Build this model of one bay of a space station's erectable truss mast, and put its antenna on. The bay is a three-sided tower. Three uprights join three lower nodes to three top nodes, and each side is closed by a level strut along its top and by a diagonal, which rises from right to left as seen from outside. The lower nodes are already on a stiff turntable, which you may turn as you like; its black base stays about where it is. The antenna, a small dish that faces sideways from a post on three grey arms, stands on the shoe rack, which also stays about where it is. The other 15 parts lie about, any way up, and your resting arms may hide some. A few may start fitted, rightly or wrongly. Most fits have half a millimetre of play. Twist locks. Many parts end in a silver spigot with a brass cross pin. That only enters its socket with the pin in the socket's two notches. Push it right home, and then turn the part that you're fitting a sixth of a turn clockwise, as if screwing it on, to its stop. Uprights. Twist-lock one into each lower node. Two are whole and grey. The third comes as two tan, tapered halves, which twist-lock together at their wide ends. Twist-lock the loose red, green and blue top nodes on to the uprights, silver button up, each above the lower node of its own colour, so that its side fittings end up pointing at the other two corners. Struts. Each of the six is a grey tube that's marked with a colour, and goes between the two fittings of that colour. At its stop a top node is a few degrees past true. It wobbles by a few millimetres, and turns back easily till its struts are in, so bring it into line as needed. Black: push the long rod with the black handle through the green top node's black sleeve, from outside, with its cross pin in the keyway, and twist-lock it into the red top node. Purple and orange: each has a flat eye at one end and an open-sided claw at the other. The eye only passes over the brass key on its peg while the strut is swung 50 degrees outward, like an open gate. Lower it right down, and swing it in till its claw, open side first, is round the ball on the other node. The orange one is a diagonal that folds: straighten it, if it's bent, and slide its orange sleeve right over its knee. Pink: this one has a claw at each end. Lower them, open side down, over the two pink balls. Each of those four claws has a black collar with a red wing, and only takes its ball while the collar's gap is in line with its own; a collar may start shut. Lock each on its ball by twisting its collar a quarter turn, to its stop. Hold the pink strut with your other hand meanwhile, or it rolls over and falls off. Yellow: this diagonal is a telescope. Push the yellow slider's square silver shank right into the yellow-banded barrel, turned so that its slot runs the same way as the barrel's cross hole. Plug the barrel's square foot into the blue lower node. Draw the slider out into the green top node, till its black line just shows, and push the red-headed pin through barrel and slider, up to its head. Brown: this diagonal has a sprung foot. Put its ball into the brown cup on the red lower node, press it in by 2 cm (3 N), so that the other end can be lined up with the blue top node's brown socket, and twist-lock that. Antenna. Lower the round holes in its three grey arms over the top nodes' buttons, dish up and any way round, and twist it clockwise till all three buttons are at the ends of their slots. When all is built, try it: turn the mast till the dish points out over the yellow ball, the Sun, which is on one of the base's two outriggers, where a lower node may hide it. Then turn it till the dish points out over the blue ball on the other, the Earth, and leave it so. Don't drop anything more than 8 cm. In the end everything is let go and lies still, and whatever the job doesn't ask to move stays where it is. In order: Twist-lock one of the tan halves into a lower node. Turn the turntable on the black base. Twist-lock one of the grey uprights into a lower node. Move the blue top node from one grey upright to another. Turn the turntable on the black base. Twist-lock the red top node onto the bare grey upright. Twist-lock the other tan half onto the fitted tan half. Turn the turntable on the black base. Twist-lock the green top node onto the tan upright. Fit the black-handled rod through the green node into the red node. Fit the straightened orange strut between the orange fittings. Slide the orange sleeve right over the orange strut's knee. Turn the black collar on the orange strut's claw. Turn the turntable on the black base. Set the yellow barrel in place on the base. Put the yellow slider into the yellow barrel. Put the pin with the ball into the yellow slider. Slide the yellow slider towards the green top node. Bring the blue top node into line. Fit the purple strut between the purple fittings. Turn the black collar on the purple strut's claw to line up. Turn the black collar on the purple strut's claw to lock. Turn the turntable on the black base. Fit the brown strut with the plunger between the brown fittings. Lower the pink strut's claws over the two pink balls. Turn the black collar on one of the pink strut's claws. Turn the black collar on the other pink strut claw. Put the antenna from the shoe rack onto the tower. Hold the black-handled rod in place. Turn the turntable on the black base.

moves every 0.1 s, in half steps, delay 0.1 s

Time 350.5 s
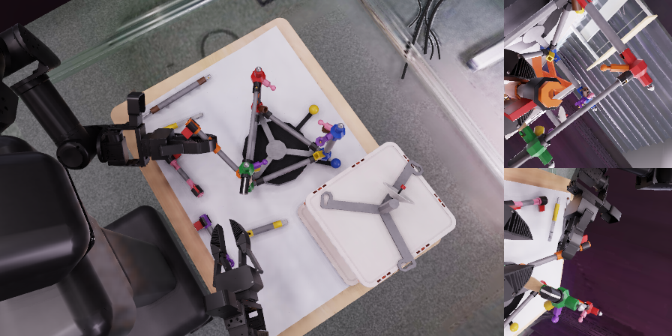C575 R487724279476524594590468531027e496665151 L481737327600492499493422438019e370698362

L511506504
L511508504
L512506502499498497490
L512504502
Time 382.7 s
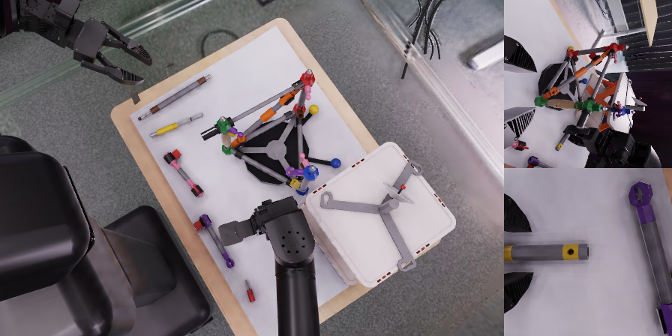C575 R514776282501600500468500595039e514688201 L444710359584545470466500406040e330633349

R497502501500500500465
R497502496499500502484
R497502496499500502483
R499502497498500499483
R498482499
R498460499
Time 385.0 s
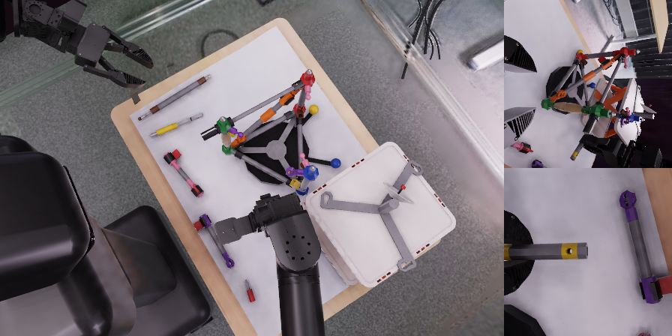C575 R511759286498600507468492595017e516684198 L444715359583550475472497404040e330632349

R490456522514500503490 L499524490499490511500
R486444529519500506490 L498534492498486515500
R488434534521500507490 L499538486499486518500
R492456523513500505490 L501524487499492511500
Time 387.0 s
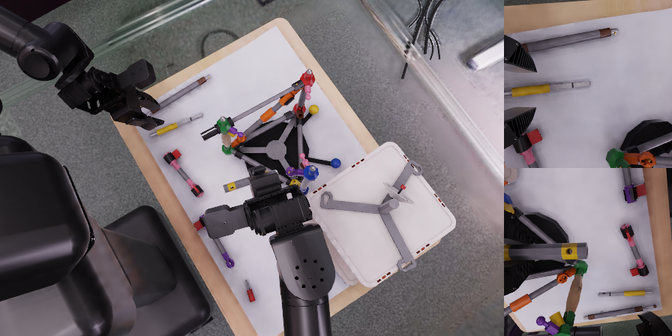C575 R504723304485588545472452583017e517679191 L441755350542591509532495405040e349652370

L501516498501494507500
L499518497500492509500
L501518494499494506500
L501516498499494506500
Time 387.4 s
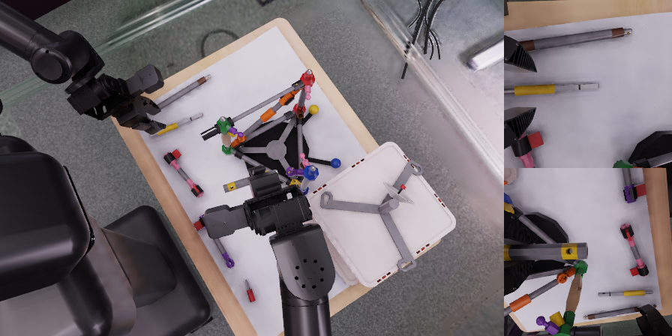C575 R504723304485588546472452583017e517679191 L441759350535593511537497407040e353657372

L499514497499494506500
L501512498500496504500
L499512497500496504500
L499512497500496504500
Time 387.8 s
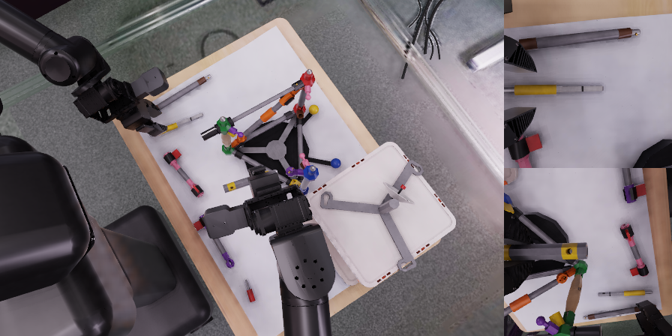C575 R504723304485588546472452583017e517679191 L441762349531594512540498409040e356660373

L499510497
L498504499
hold
hold
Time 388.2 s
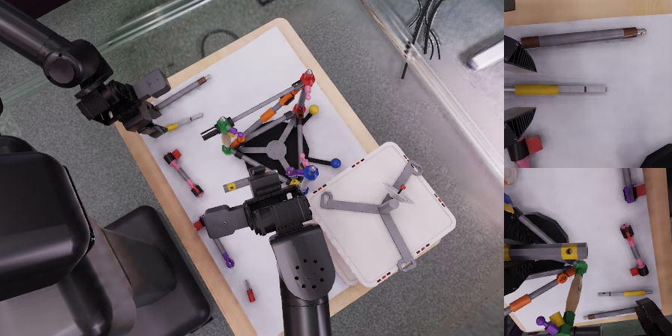C575 R504723304485588545472452583017e517679191 L441763349529595512542498409040e357662373

hold
L508522502501500503500
L513542505
L514546503
L509540505
L508532502
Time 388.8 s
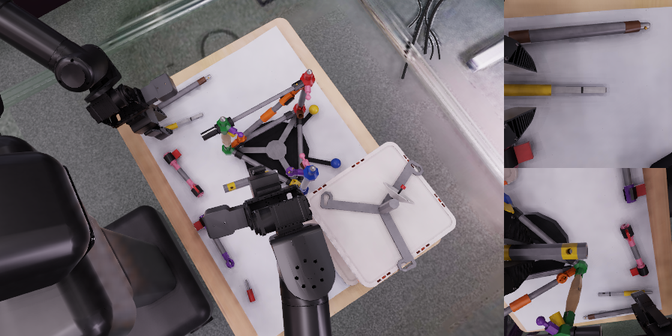C575 R504723304485588546472452583017e517679191 L443770350528595512542499409040e361666374

L505528503
L503516502499500502460
L500506500499500502460
L503500499500500500471
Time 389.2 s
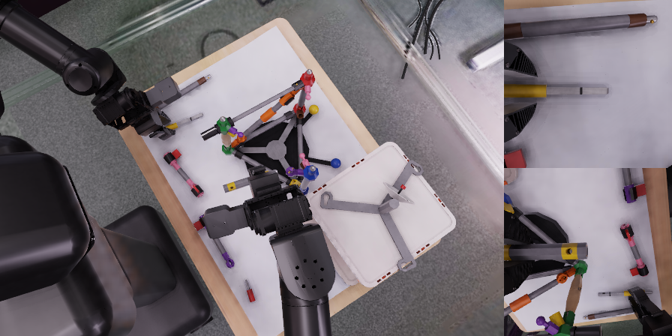C575 R504723304485588546472452583017e517679191 L444775350528595512542499409022e363669374

L504498500501500498486
L503498499501500498486
L500500500500500500486
L498480499
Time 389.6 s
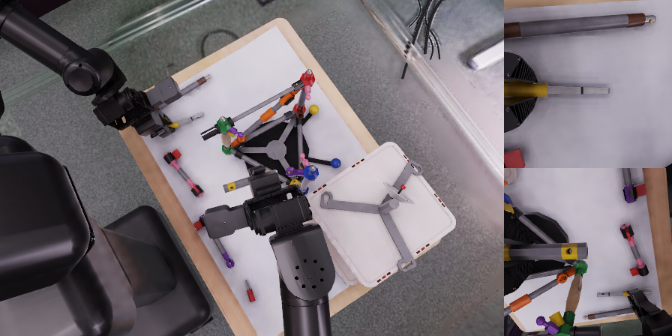C575 R504723304485588546472452583017e517679191 L444775350528595512542499409015e363669374

L497458498
L502444501
L502446501
L503466502
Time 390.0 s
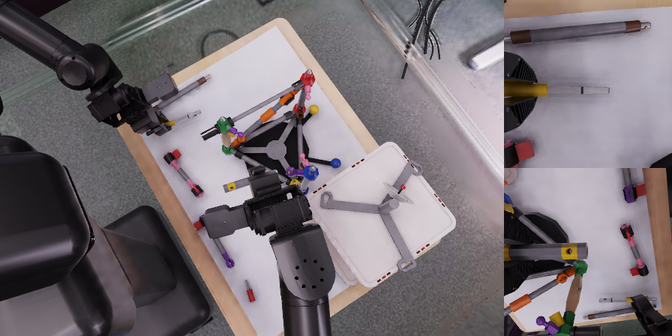C575 R504723304485588546472452583017e517679191 L443767349527596512542499409015e361666374

L505486503
L502498501
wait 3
L504458480488500493490
L505416457475502488490
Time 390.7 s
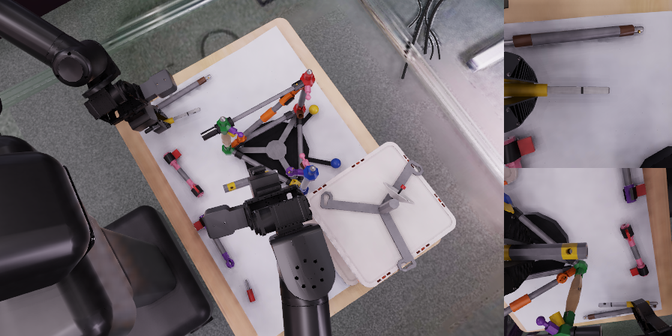C575 R504723304485588546472452583017e517679191 L443763348528595510542497409015e359663374

L511400451469502485490
L514406446469502485490
L514414442470504483490
L516422438470504483490
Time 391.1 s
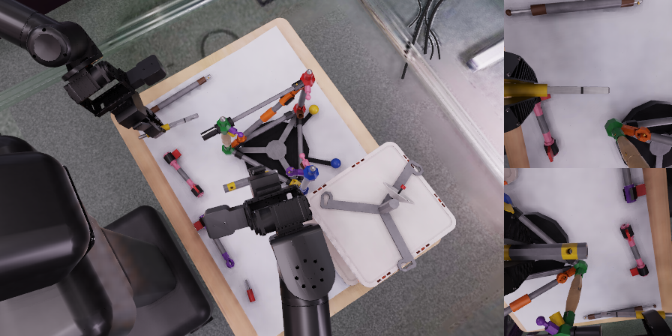C575 R504723304485588546472452583017e517679191 L445745337537592488539472412015e351653371

L515434435469502485490
L517440432468502484490
L518454435469502485490
L519464437475502488490
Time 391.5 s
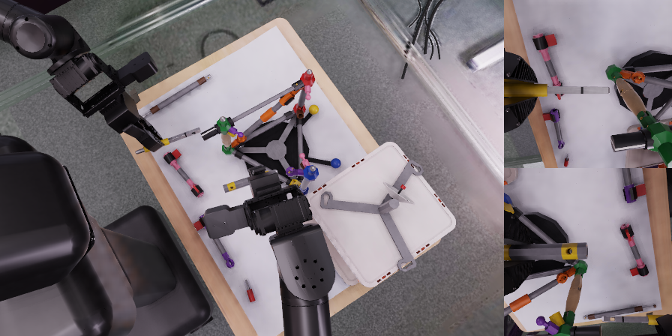C575 R504723304485588546472452583017e517679191 L448732322547581466533448421015e346648368

L512476450479502493490
L515480444477504492490
L519482437476502489490
L515486444480502491490
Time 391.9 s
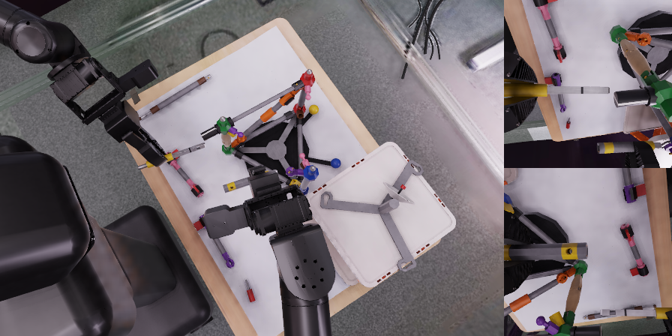C575 R504723304485588546472452583017e517679191 L452726311552571453527433431015e347650369

L514488442477502492490
L521490438475502491490
L516492438477502492490
L506496464488502498490
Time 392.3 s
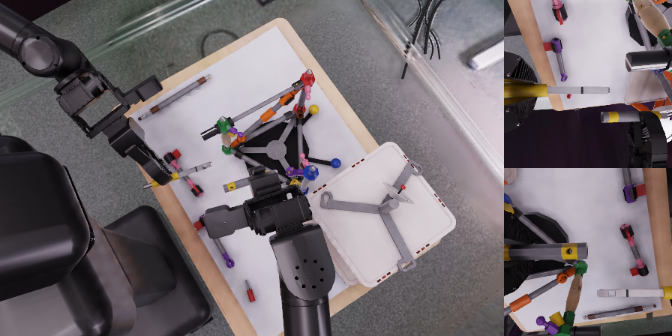C575 R504723304485588546472452583017e517679191 L456723300556558442521421442015e351654371

L505498471489502499490
L510496469489502496490
L510498469489502496490
L508500477492500498490
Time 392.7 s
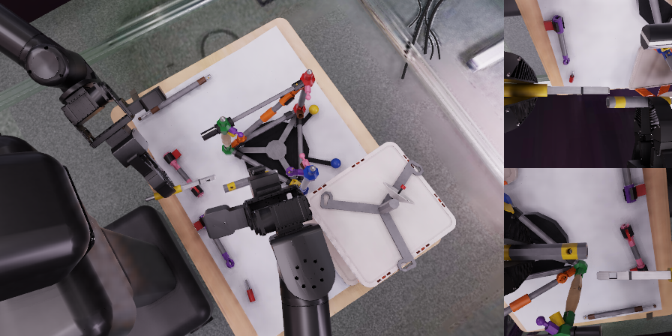C575 R504723304485588546472452583017e517679191 L458722293557552436518416448015e354658373

L506500481494500499490
L504500484494500499490
L503498486495500497490
L504500489495500497490
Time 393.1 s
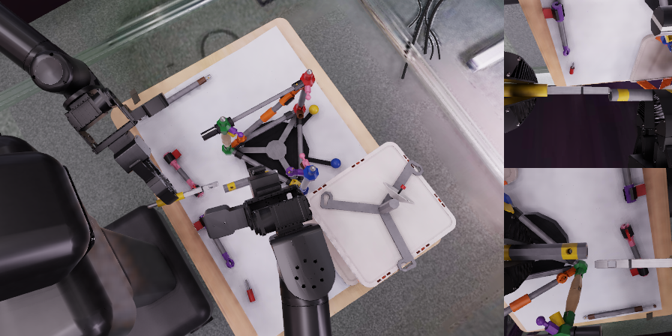C575 R504723304485588546472452583017e517679191 L460721290558548434517414452015e357661373

L503500486494502499490
L503500486
L503500490
L500500496
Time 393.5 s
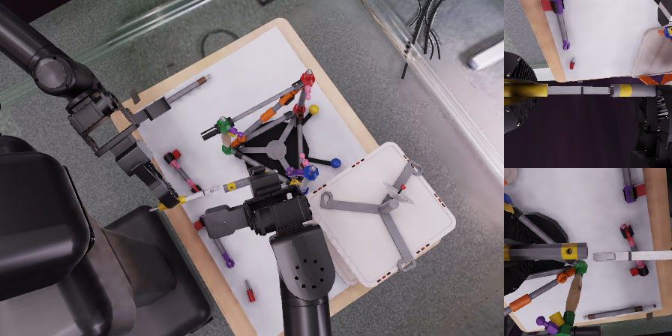C575 R504723304485588546472452583017e517679191 L461721287558546433516413454015e358662374

hold
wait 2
L501502494496500500490
L503504490
L503504495
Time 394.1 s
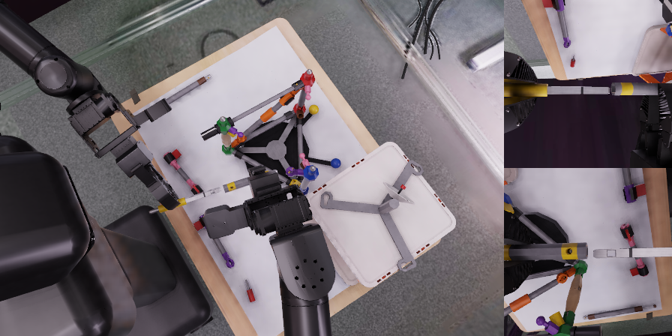C575 R504723304485588546472452583017e517679191 L461721286558544432515412456015e359663374

hold
hold
hold
L503504504
L504504505502502501490
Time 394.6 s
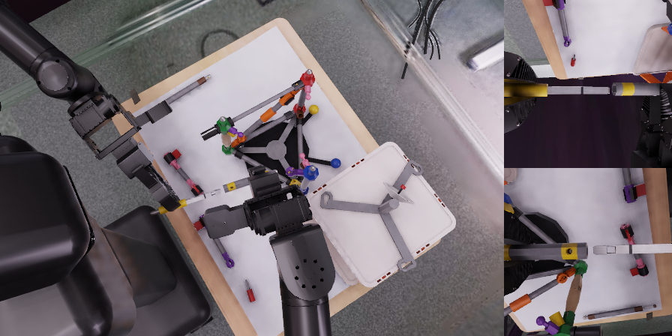C575 R504723304485588546472452583017e517679191 L461721286558544432516412456015e359664374

L504502505
L509498505
L510498503
L508498502
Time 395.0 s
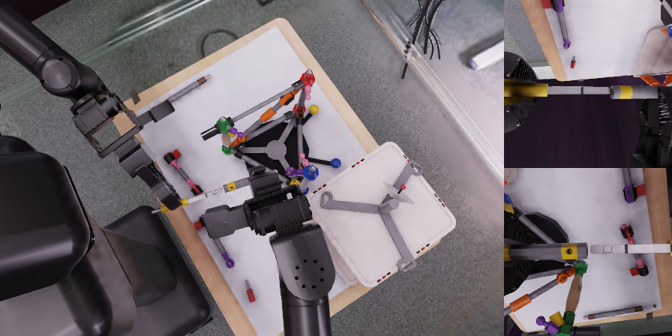C575 R504723304485588546472452583017e517679191 L462722287557545432516412455015e360664374

L507498504
L509498505
L511498504
L515500506
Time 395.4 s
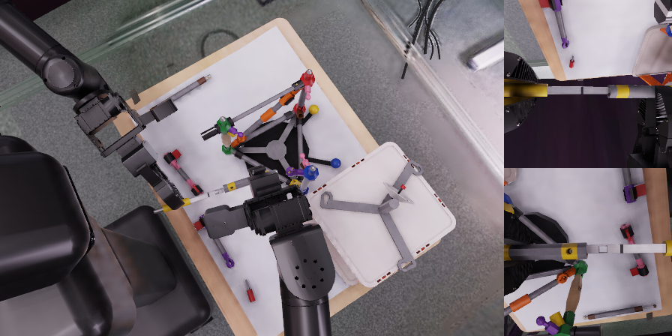C575 R504723304485588545472452583017e517679191 L463722287557545431516412455015e361665375

L517500507
R495500502 L518498508
R492498502 L500500500500500500490
R489498503 L500500500
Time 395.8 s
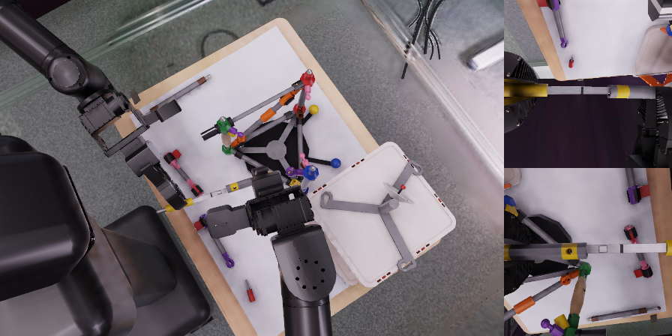C575 R505723303487588545473453584017e517679191 L464722287556545431516412456015e363666375

R489498503
R490498501
R492500502
R493500501 L497498501
R493500501 L493498501
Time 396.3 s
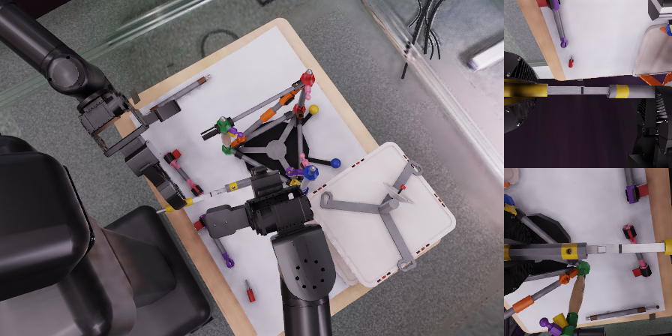C575 R505723304486588545472452584017e517679191 L464722287556545431516412455015e362666375

R495500502 L493498501
L491498500501498498490
L489496499
R504502497 L490498497
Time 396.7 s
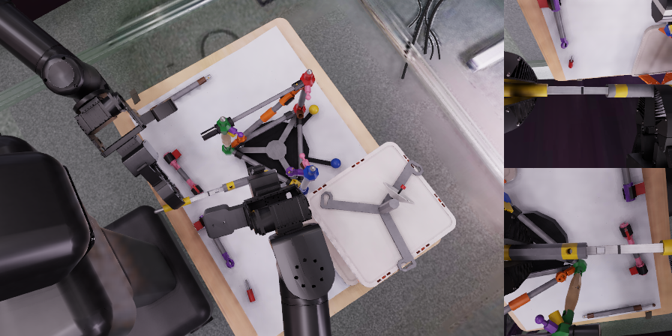C575 R503723304485588546472452583017e517679192 L463722287557545432516412455015e361665375

R504502497
R504502497
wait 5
L500500500501502503490
L502500501
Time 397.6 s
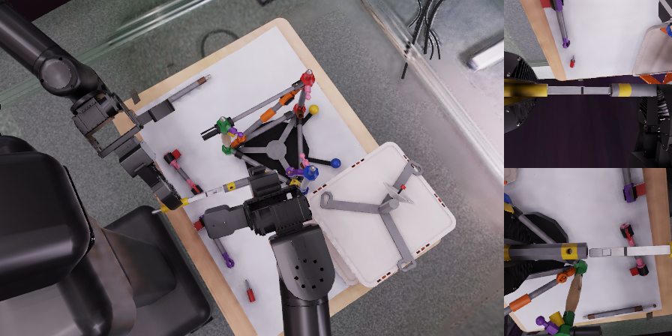C575 R503723304485588546472452583017e517679191 L461722286557545431516412455015e360664374

L510498503
L510500503
L510500503
L510500503
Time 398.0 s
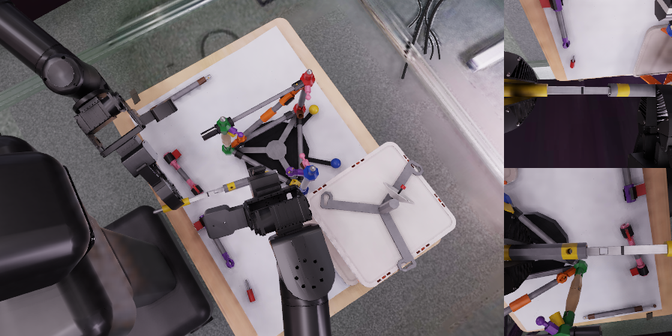C575 R503723304485588546472452583017e517679191 L463722287557545431516412455015e361665375

L511500504
L512500507
L512498507
L515500506
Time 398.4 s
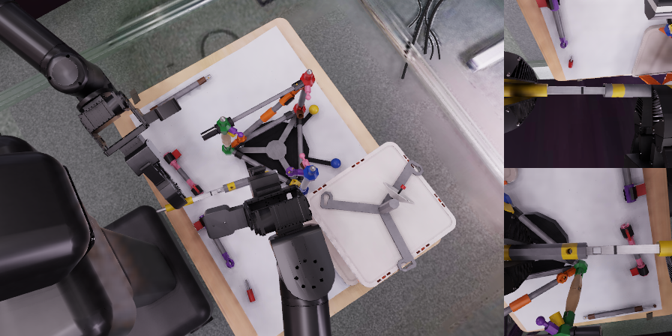C575 R504723304485588546472452583017e517679191 L464722287556545431516412455015e363666375

L517500507
L510498506
L509498505
L513500505
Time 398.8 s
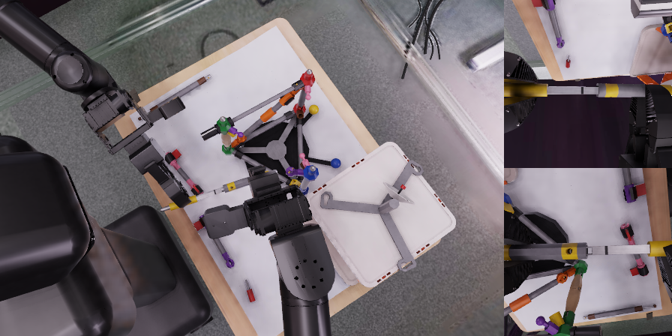C575 R504723304485588546472452583017e517679191 L466722288556546431516412455015e364666375

L515500506
L509498505
L509498505
L513500505
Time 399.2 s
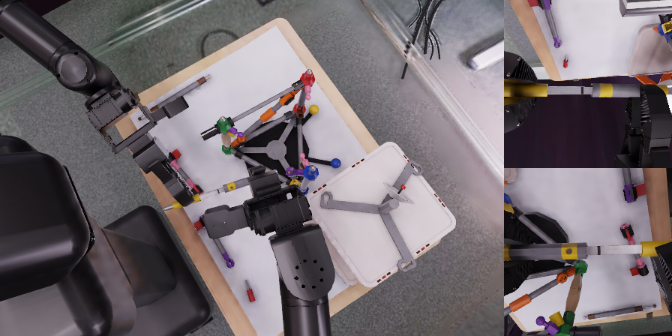C575 R504723304485588546472452583017e517679191 L468722289556546431516412455015e366667376

L517500507
L510498506
L509498505
L513498505
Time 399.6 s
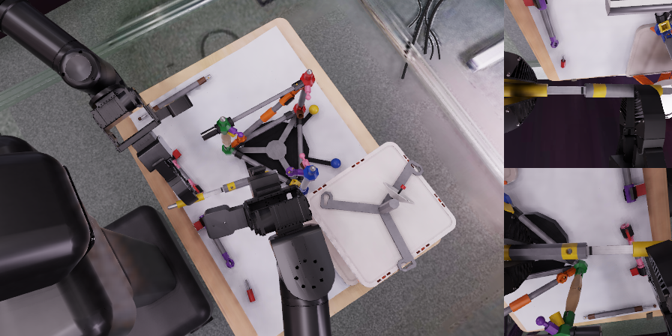C575 R504723304485588546472452583017e517679191 L470722289556546431516412455015e367668376

L515500506
L509500505
L509498505
L513498505
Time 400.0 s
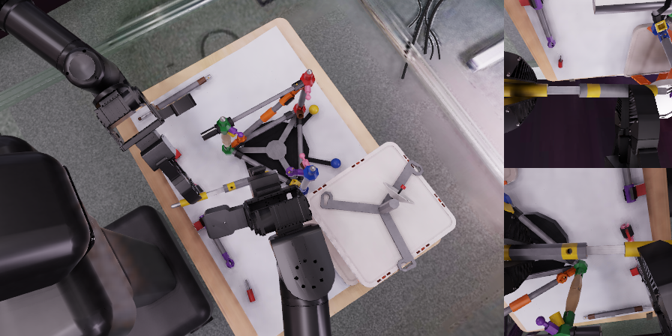C575 R504723304485588546472452583017e517679191 L472722290556546431516412455015e369669376

L515498506
L510498506
L510498506
L513500505
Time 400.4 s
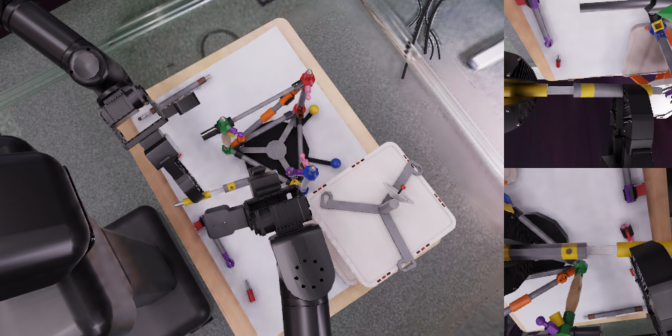C575 R504723304485588546472452583017e517679191 L474722290556546431516412455015e370669377

L515500506
L509498505
L509498505
L513498505
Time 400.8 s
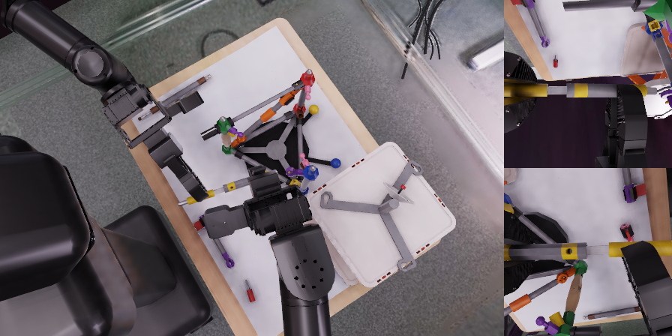C575 R504723304485588546472452583017e517679191 L476722291556546431516412455015e371670377

L517498507
L510498506
L509498505
L513498505
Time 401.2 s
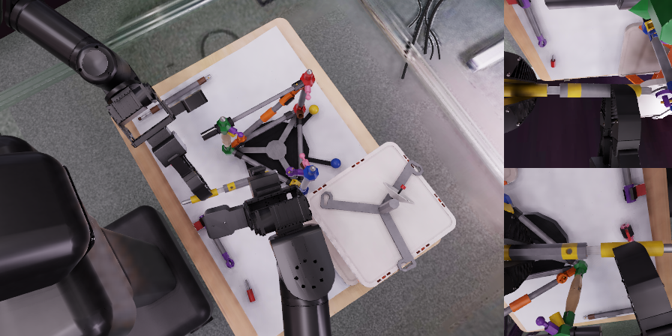C575 R504723304485588546472452583017e517679191 L477722292556546431516412455015e373670377

L515498506
L510498506
L510498506
L513498505
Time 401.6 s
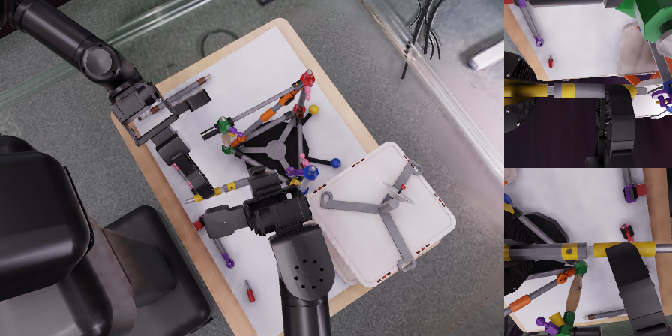C575 R504723304485588546472452583017e517679191 L479722292556546431516412455015e374671377

L515498506
L510498506
L507498504
L505498503
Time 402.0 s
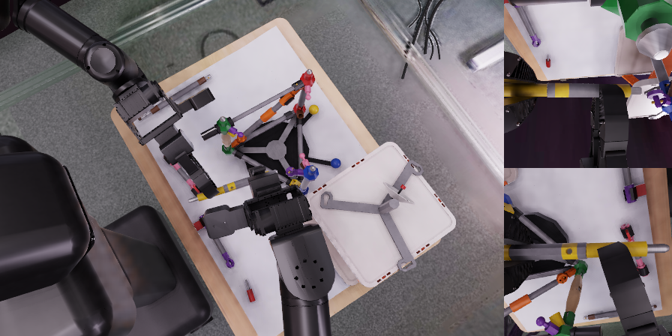C575 R504723304485588546472452583017e517679191 L481722293556546431516412455015e376671377

L503498504
L503498504
L503498504
L503498502
L503498502
L503498502
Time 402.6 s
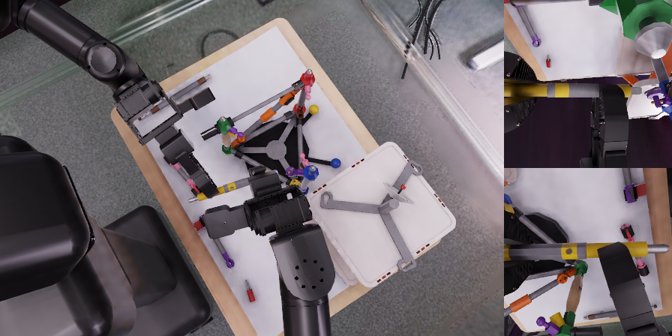C575 R504723304485588546472452583017e517679191 L481722293556546431516412455015e376671377

hold
L502500501500500500514
hold
L500500500500500500515
L492500493500500500508
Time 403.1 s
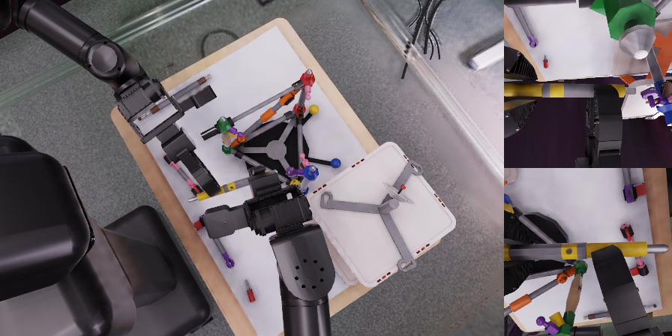C575 R504723304485588546472452583017e517679191 L482722294557546432516412455025e376671377

L482492508
L474488522
L478484527
L489488512
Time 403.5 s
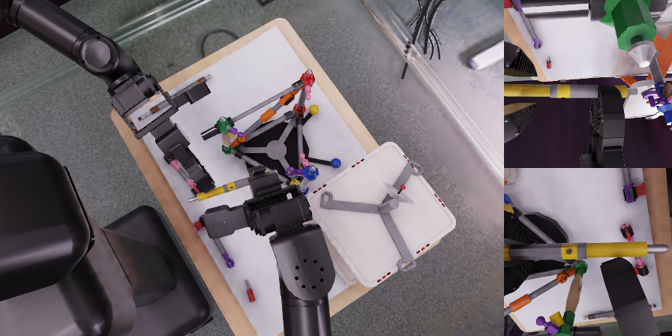C575 R504723304485588546472452583017e517679191 L479720296557546432517412455030e372669377

L490490510
L487490511
L490490513
L491492509
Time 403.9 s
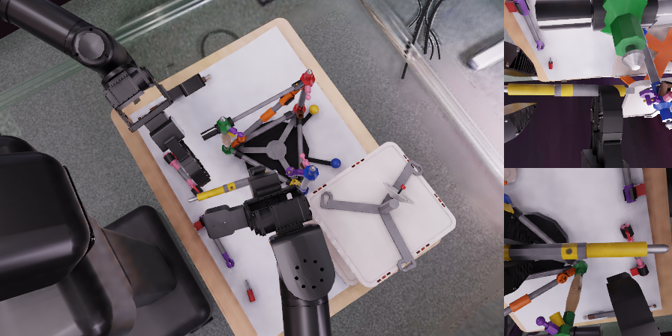C575 R504723304485588546472452583017e517679191 L477718299557546432516412455030e369666377

L492492507
L492494510
L493492508
L492494510
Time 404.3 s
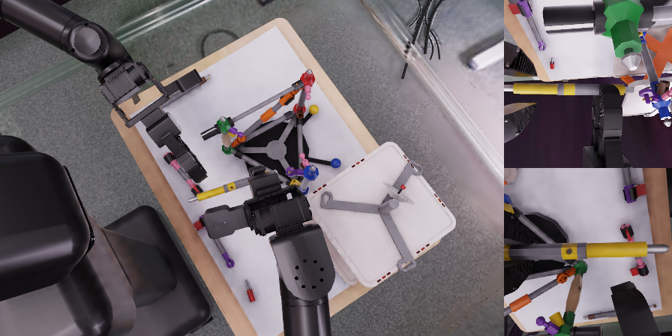C575 R504723304485588546472452583017e517679191 L475717301557546432516412455030e367664377

L494496506
hold
hold
hold
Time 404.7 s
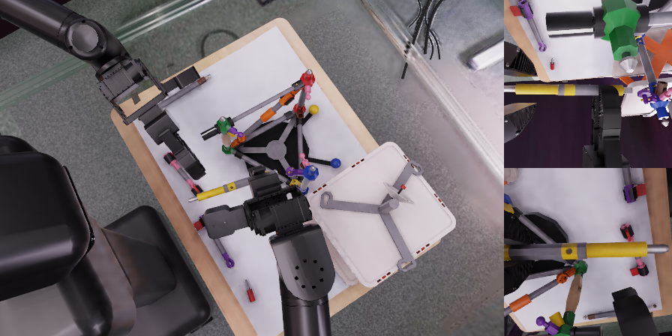C575 R504723304485588546472452583017e516679190 L474716302557546432516412455030e365663376

hold
R505502482510510506490 L486496524512504491500
R509504464524520511490 L473494549526506482500
R513510459525524512490 L470494566532504479500
R508512465524522514490 L469494560531504478500
R510516478524522514490 L469494560530504480500
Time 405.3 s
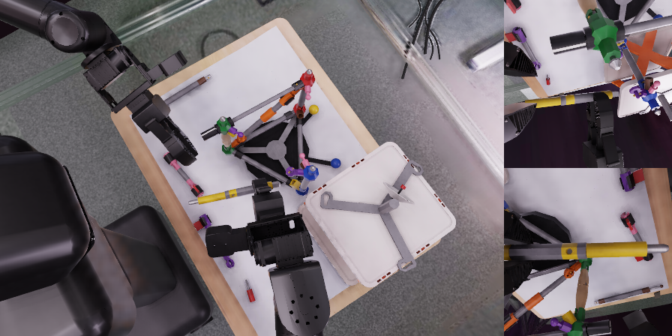C575 R505724298486578561486438577017e511678176 L469715312560550438504421439030e356656373

R514520483524524514490 L467494559530506480500
R512522491524524514490 L469494560531506478500
R512524495524524514490 L470494561530504480500
R511524504526522515490 L467494559530504480500
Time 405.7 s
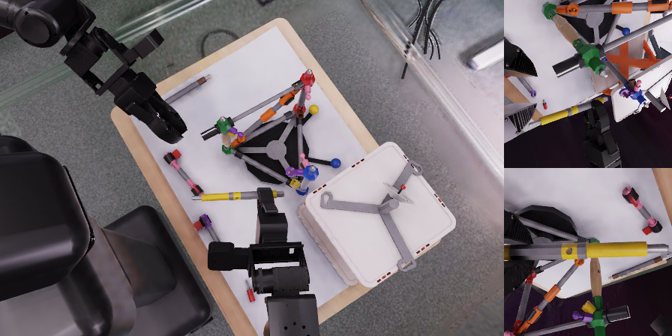C575 R508727296490563577505423564017e505677165 L463714324566553447489436424030e345648367

R512530507524522514490 L467494559530504480500
R516536511523524513490 L467496559528504479500
R514536517524524514490 L467496559528504479500e467460461
R513534521523524515490 L467498559529504482500e473464462
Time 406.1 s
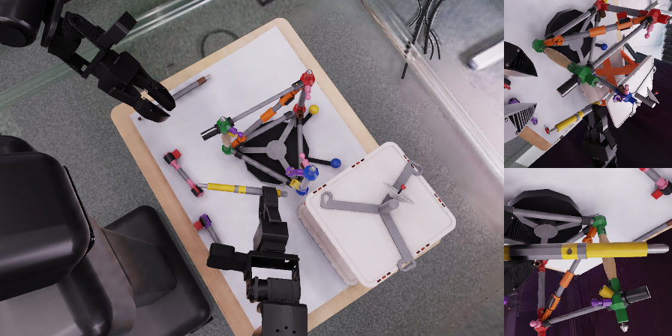C575 R510732299499546589522413545017e501680163 L456712337573552455477458412030e336641358

R515536522523522515490 L464502560529504482500
R514536524524522514490 L465498563530504480500
R517538523524524514490e469564522 L465498563529502482500
R514536524524524514490e465566526 L467496564527502481500
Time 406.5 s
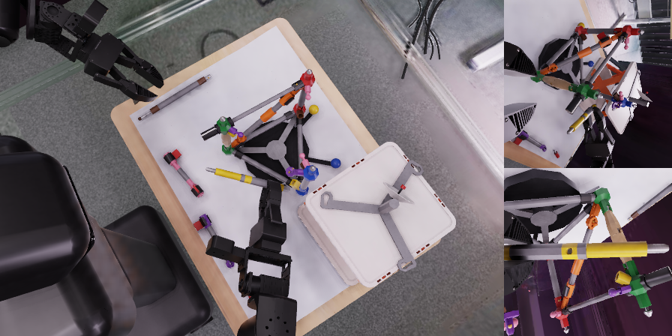C575 R512737305510528595536410523017e497690166 L450711349579549463468482407030e331636351

R518532521523522513490 L469498556524504481500
R515522515514514508490 L478502540517502489500
R515522515515516511490 L489504519506498497500
R514522519521520512490 L497502505
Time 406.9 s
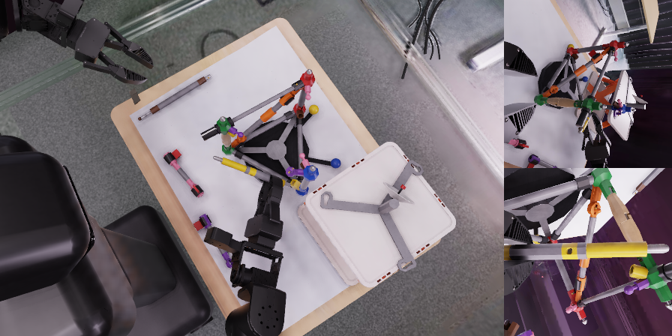C575 R515742309521515597545411504017e492700171 L445710358583546469465500406030e328636348

R509522512514514508490
R510520508512512507490
R511516509514514508490
R509518509513512510490
